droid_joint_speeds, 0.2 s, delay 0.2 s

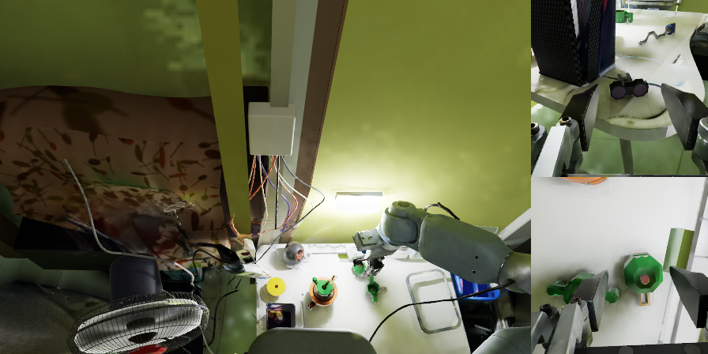R joints -146 -39 84 98 26 -21 -52, 423 -219 66, -3 15 -99, 97 24 0, 54. L joints 112 -58 -21 -100 -10 -37 36, 163 62 26, 51 -85 -16, -86 -51 0, 51. Camera 15 54 1300, 49 1 -87, 2 -100 0

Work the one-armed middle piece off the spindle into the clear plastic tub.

[0.14, 0.10, 0.22, 0.48, 0.39, -0.63, 0.12, 0.46, 0.40, -0.10, -0.30, -0.46, -0.17, 0.02, -0.25, 0.09]
